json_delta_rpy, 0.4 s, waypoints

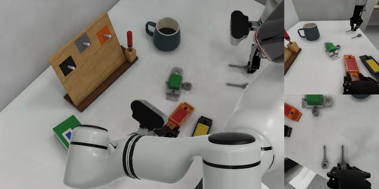R 175 -289 29, -1 1 -100, 53 -85 -1, 20. L 237 36 19, 3 -70 -71, -100 -4 0, 32. Camera -31 463 1079, 33 -37 -87, -75 -66 0

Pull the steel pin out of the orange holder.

{"right": {"position": {"x": 1.0, "y": -7.1, "z": -8.0}, "rotation": {"roll": -0.2, "pitch": -0.2, "yaw": 0.0}, "grip": 0.12}, "left": {"position": {"x": 0.9, "y": -0.2, "z": 0.2}, "rotation": {"roll": 0.1, "pitch": 0.0, "yaw": -0.1}, "grip": 0.32}}
